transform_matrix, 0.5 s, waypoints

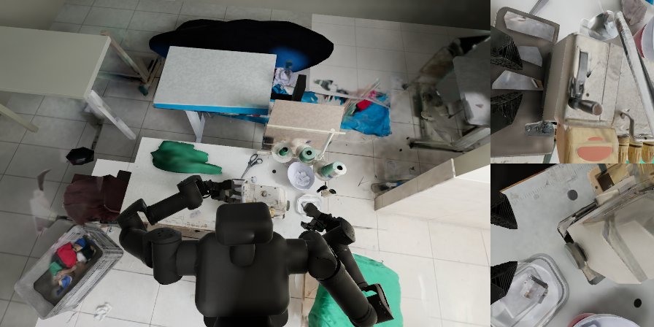R 171 -331 136, 22 27 -94, 77 -64 0, 42. L 304 48 145, 1 -54 -84, -100 -3 1, 30. Camera 16 -14 1451, 34 0 -94, -2 -100 -1
right matrix: 0.601 0.768 0.223 0.171 0.720 -0.641 0.265 -0.331 0.347 0.001 -0.938 0.136; gripper: 0.042
left matrix: 0.027 -1.000 0.009 0.304 -0.839 -0.028 -0.544 0.048 0.544 0.008 -0.839 0.145; gripper: 0.030

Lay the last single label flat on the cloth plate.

right matrix: 0.600 0.768 0.222 0.171 0.721 -0.640 0.266 -0.331 0.347 0.001 -0.938 0.136; gripper: 0.043
left matrix: 0.091 -0.994 0.056 0.290 -0.843 -0.107 -0.527 0.091 0.530 0.001 -0.848 0.127; gripper: 0.031
